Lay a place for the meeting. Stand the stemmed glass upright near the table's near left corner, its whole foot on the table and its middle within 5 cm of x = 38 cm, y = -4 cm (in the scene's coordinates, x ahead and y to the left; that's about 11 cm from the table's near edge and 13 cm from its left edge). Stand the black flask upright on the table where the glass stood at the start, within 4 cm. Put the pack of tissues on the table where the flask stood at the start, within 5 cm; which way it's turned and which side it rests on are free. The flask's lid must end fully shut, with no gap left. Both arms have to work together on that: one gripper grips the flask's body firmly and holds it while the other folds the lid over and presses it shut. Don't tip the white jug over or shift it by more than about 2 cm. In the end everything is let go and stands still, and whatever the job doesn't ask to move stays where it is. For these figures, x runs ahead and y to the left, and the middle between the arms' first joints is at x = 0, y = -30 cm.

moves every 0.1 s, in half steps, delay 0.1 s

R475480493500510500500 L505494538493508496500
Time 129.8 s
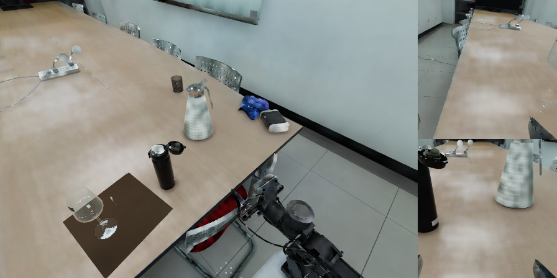C544 R528637340443507582582501557087 L405633243437501578578492563088

R449462487502520501500 L512488574485514493500
R425442493506538505500 L515466605484520495500
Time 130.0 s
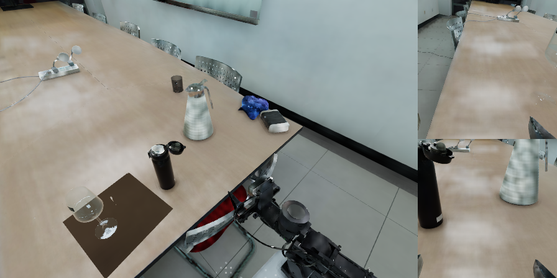C544 R523638338443510582582500557087 L406635248441509580580492560088

R411438502508548509500 L514454622483522496500
R399458513509546515500 L515458634480524496500
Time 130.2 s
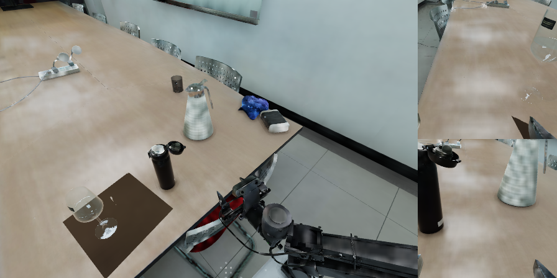C544 R514635337452512587587495549087 L408633258447517583584494554088

R396482523509540518500 L518464633478526495500
R392504525506532515500 L519470632475528495500
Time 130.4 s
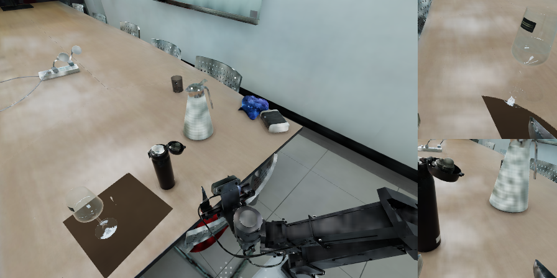C544 R503633338465509593593495536087 L410630272455525586588496547088

R390510524504530514500 L522476631471530494500
R390520524504528508500 L522484606474526497500
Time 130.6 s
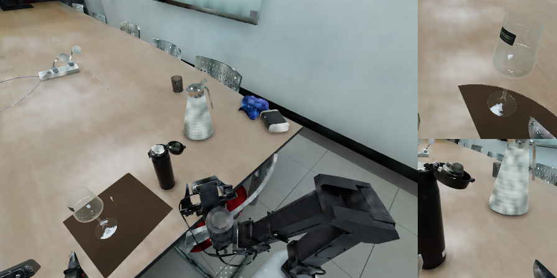C544 R491634341474506596596497526087 L411626285463533587592497540088

R390526524502528504500 L520490580478520498500
R390526524502526501500 L511498543488512498500
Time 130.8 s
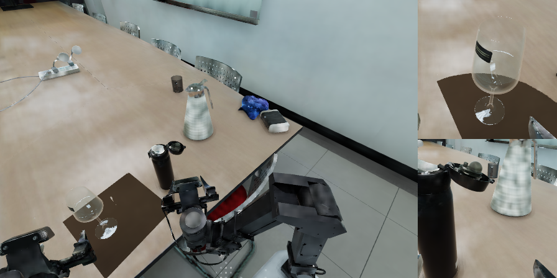C544 R480637344483505598598499518087 L413625295470540587594499533088

R391528522502526501500 L507500514496506499500
R416526517501520498500 L504498501
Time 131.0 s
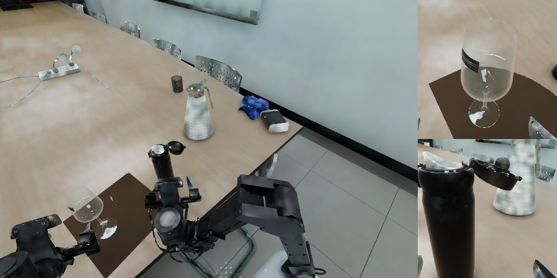C544 R468640346491504599600501509087 L414625299473544586595499530088

R437520513501516496500 L502494501
R468508507500510497500 L500492503
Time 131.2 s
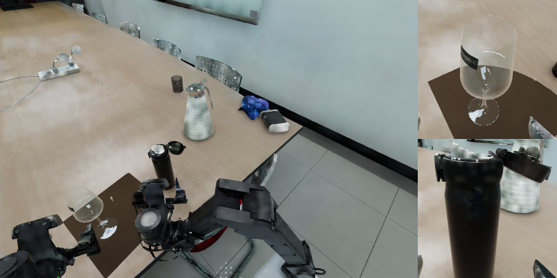C544 R460643348497504600600501503087 L414626298474544586595499530088

R492502501 L502492501
L502496501
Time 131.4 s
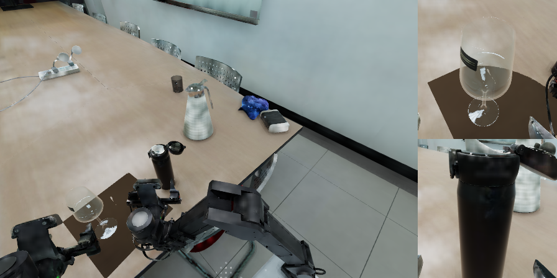C544 R457644348499504600600499501087 L414625299474544586596499529088

hold
R500496500
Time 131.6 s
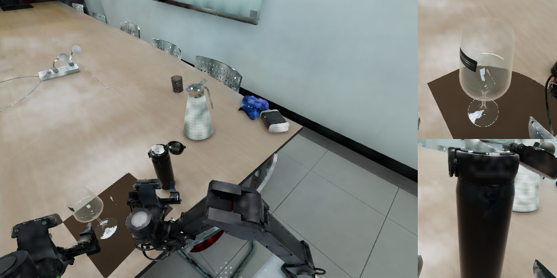C544 R457644348499504600600499501087 L414625299474544586596499529088

R500496500
hold
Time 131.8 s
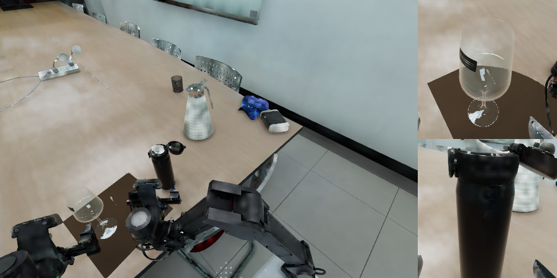C544 R457644348500504600600499500087 L414625299474544586596499529088

hold
R502496530500496500500 L497506529
R503496559500494500500 L492512558500502500500
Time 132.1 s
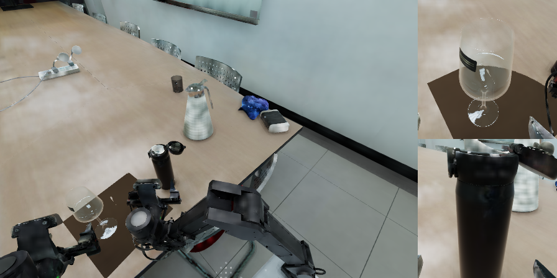C544 R457644349500504600600499500087 L414625300474544586596499529088

R504498578500490500500 L489520574
R498498576502488501500 L488520575502502501500
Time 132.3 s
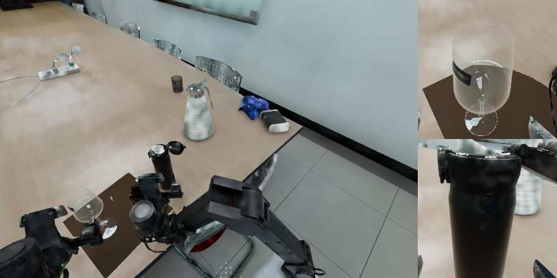C544 R458644356499504600600499501087 L413627306475545586596499528088

R492498566502486501500 L487522570
R490498559500488500500 L485524563
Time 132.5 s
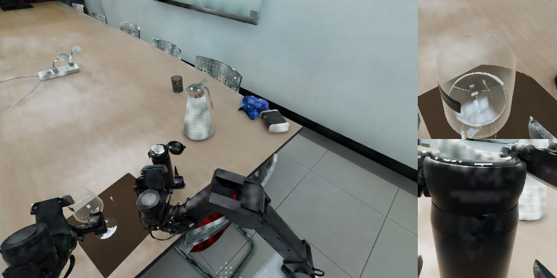C544 R459644363496504600600499504087 L412629313476545586596500528088

R491502534501492498460 L486522555
R492504509500494497460 L487520551
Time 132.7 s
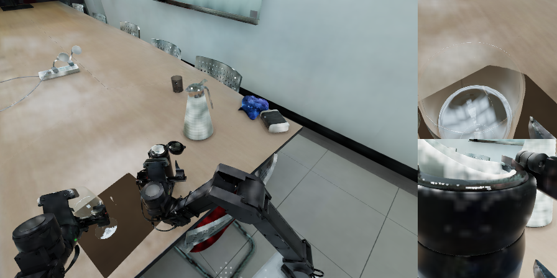C544 R458643368493504600600500507080 L410632319476545586596500527088

R496506499500496497460 L490510531502500501460
R500506500500500497460 L497502510502500501460
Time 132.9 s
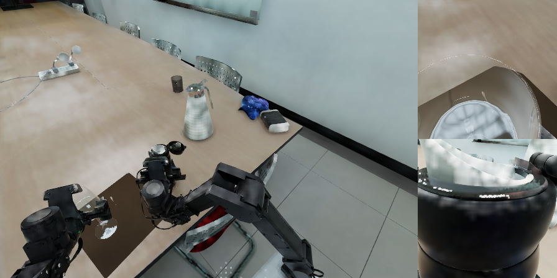C544 R457643369491504600600500509066 L409634323476545586596500527081

R500506500500500497460 L500496503503500500460
R500504500500500497460 L499496502502500501460
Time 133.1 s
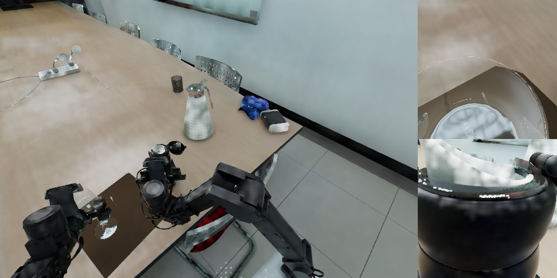C544 R457643369491504600600500509066 L409635324476545586596500527074

R500482500 L500496503502500501460
R500460500 L500496503
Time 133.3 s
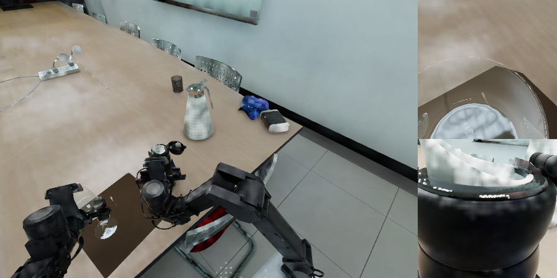C544 R457643369491504600600500509066 L409635324476545586596500527074

R503446500 L499470502
R500432500503500505490 L499446502
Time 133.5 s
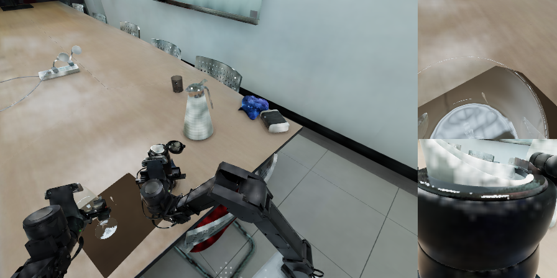C544 R458642369491506599599495509066 L409635323476545586596500527074

R499438502504500511490 L500450503
R497452500504500514490 L499456504509500502490
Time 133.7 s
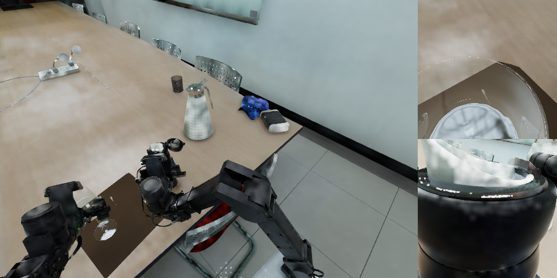C544 R458640369491507599599493509066 L409633323476548584596500527074

R497464500504500514490 L499468504509500502490
R497466500504500514490 L497472503509500502490
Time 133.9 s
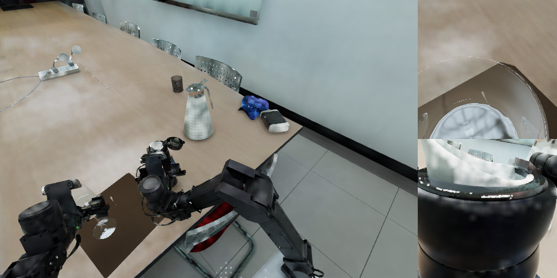C544 R458639369491507599599493509066 L409632323476548585596500527074

R497464500504500514490 L497470503509500502490
R497464500504500514490 L498470506509500502490
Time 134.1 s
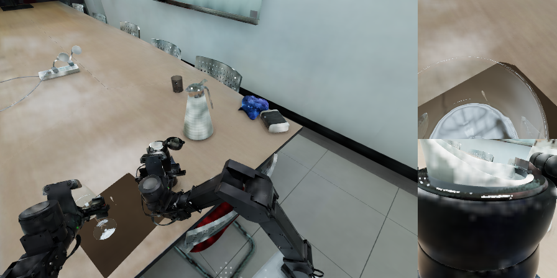C544 R458639369491507599599493509066 L409632323476548584596500527074

R497470500504500514490 L498474506509500502490
R497480500502500510490 L499482504507500501490
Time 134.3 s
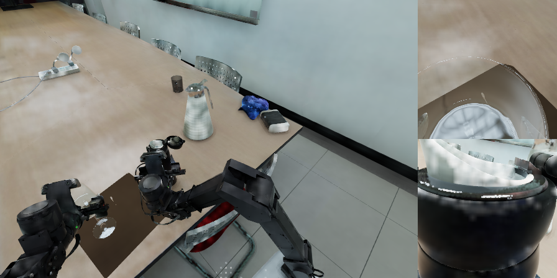C544 R458636369491506599599496509066 L409630324476547585596500527074

R499490502 L499488502
R500494500 L500496500
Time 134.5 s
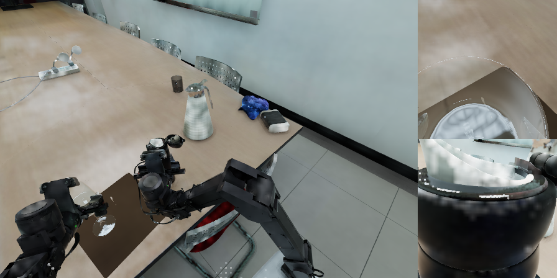C544 R457635369491505599600498509066 L409629324476545586596500527074

hold
hold
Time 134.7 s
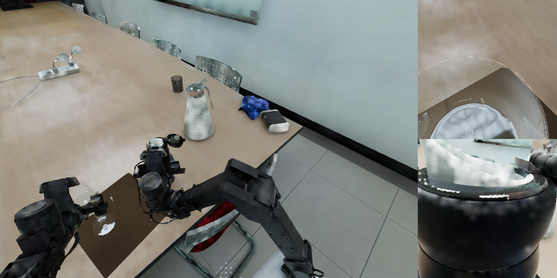C544 R457634369491504599600499509066 L409629324476545586596500527074

hold
hold
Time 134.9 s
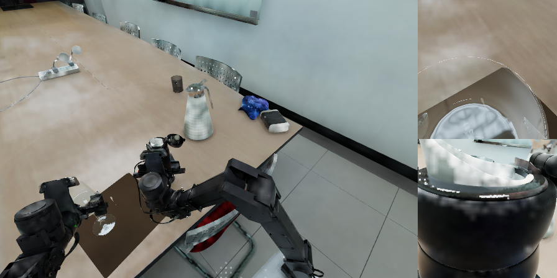C544 R457634369491504599600499509066 L409628324476544586596500527074

hold
hold
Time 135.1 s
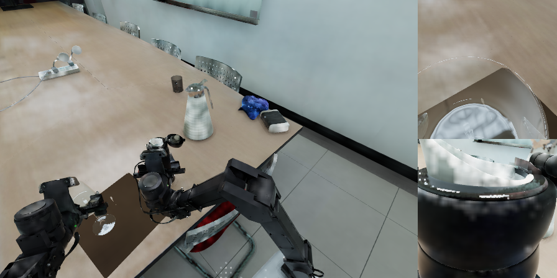C544 R458634369491505599600499509066 L409628324476544586596500527074

R481500485500480500490 L490502471
R466500469500460500490 L482502444
R444500452502440501490 L474502427
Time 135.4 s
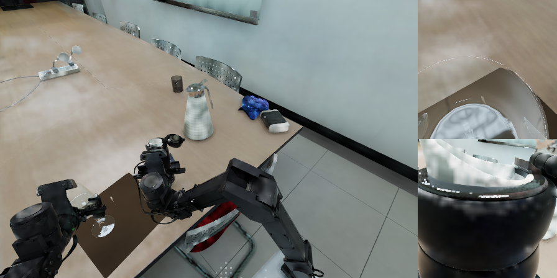C544 R456634368484505599599498516066 L408628320476544587596499527074

R436500443502430501490 L477504427
R433498440502424501490 L481506428
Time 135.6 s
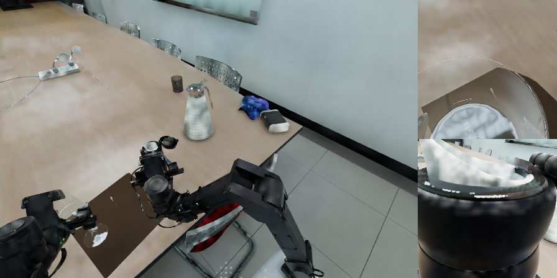C544 R451635363465506593594498535066 L405628313475544586596499528074

R434494438502424504490 L483506429
R434492438502424504490 L481506428
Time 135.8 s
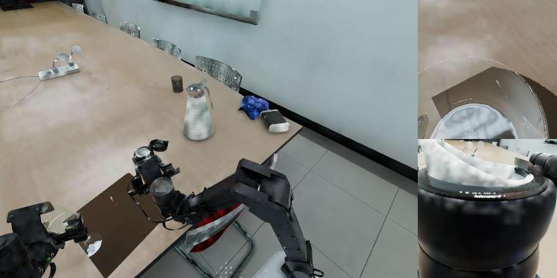C544 R445636357443507582582499557066 L403628305475544586596499528074

R437490438502426504490 L481508428
R438488437503424505490 L483512426
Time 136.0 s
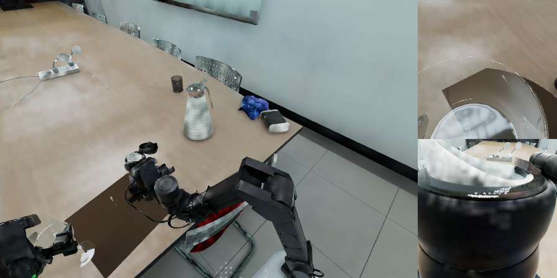C544 R438636352425508566566500575066 L400627298475542587596499529074

R439490435503424505490 L484516428
R438490434503424505490 L485516426496504499490
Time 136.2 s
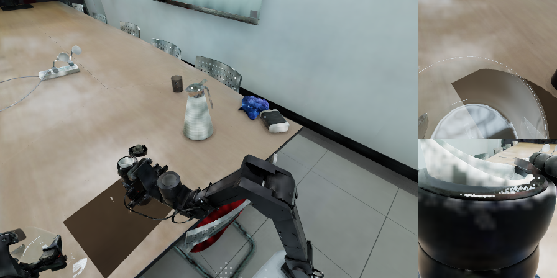C544 R433636346412507546546501589066 L398627291474542587596499529074

R439496432503424503490 L485516426496504499490
R442500429503424503490 L490528443494504498490
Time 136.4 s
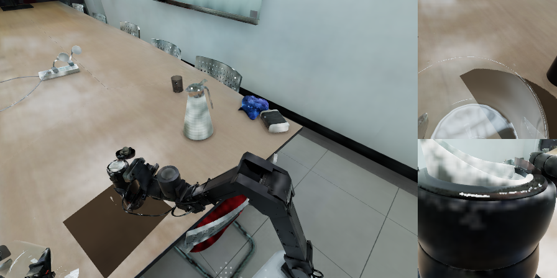C544 R427635341403506524524502597066 L395627283474542587596499529074

R443500430503422503490 L497542459494506498490
R446500430503422503490 L505550481495506496490
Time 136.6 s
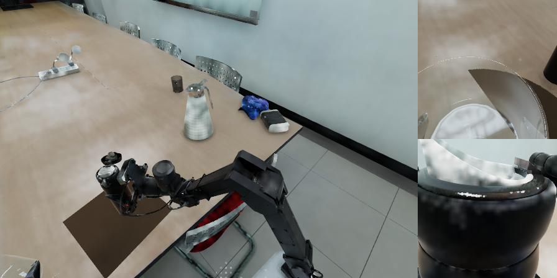C544 R421635334400506500500502600066 L394628278473542586595500530074

R450504431502422501490 L507544495497506497490
R453506431502424501490 L505524504
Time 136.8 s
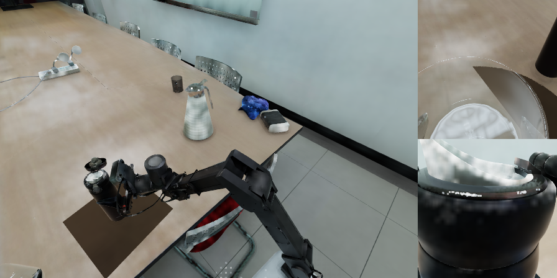C544 R415634329403505475475502597066 L394633276474544586596499529074

R456510431501424498490 L505514504
R474534450501438498490 L506510502500504497514
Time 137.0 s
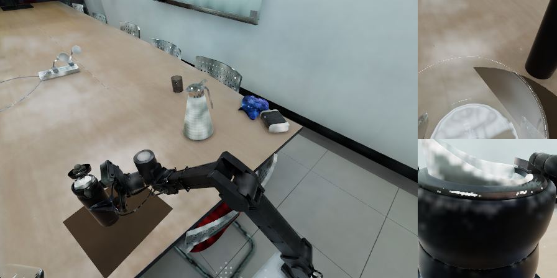C544 R409633323412504453453502588066 L394634276474543586596500529074

R491556464500452497490 L506512502500504497514
R501562483500472497490 L507514501497504497511
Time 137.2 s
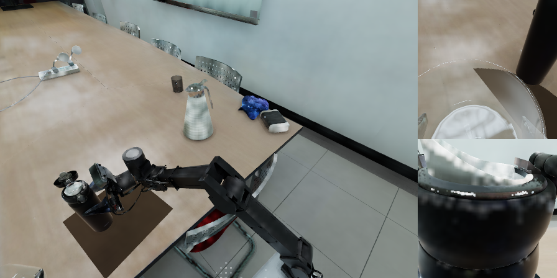C544 R406635318422504438438501578066 L394632277474541587596501528080

R505550494500488497490 L507530495491502492500
R507522498 L507498488491500492500
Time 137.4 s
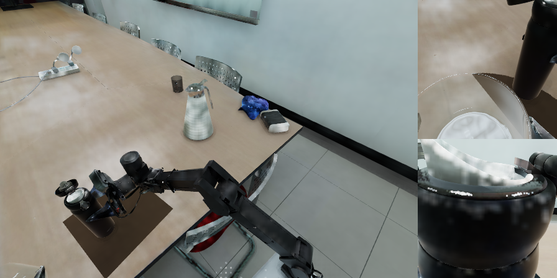C544 R406642317426505433433504574066 L394632277474540588596501528086

R506506499 L508454484494500495500
R506504499 L508412478
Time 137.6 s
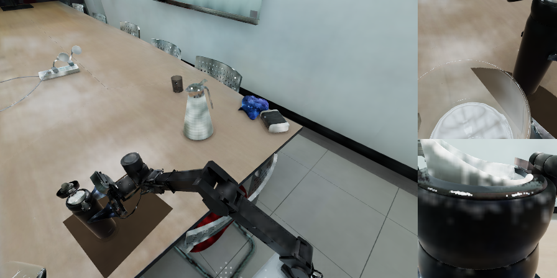C544 R406643317426505433433504574066 L394630276475543587596499528086

R507504498 L510406475
R505506497 L503446518491514495460
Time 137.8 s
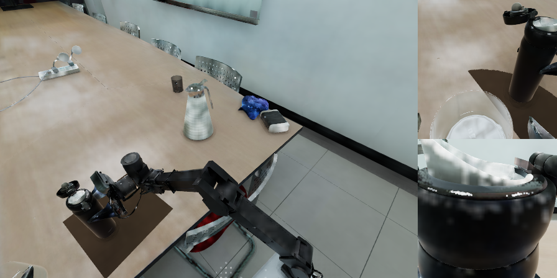C544 R406643317426505433433503574066 L394619274475541588596500528086

R505504497 L495486563488526493460
R504506498 L489530592485534493460
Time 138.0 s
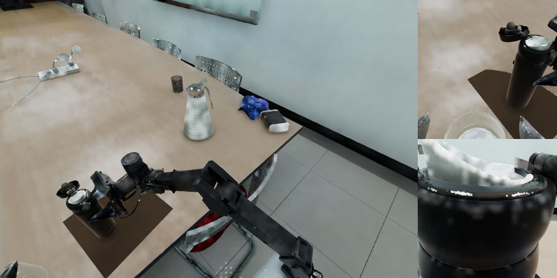C544 R406642317427505432432503573066 L394613278479543588597500523063

R503506500 L488540604487536497460
R500504500 L488544609488538498460
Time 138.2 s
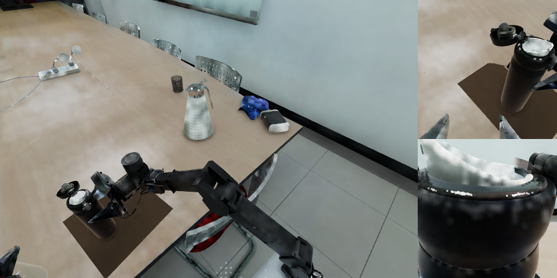C544 R407643317427505431431502573066 L392616287490547588599499512032

L488544609490538500476
L488544606489538501500
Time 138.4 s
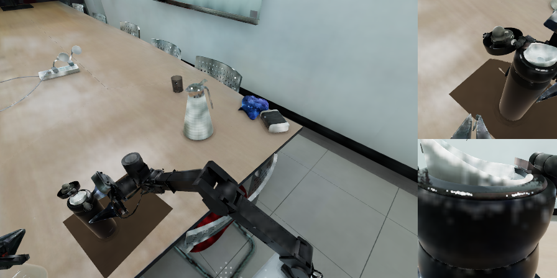C544 R407643317427505431431502573066 L389620299500550587600499501002

L489544605489538501500
L491544603489538501500
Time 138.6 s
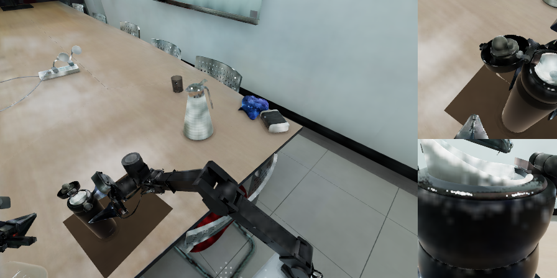C544 R407643317427505431431502573066 L387623310510552585599499489000

L493546600487540500500
L497542580487534500500
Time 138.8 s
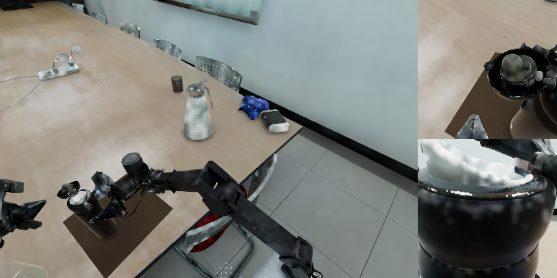C544 R407643317427505431431502573066 L385627321519554582597500477000

L504538558488526498500
L508522525493516496500
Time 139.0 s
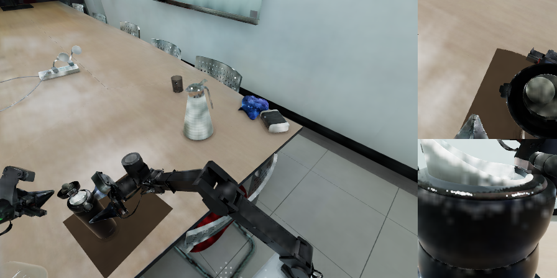C544 R407643317428504431431502573066 L383630330526556578595501468000

L514516499492508494500
L511504493495504496500
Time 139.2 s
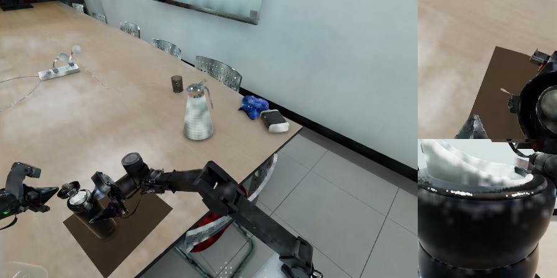C544 R407643317428504431431502573066 L383632332529558576593500464000

L507502495
L508506496
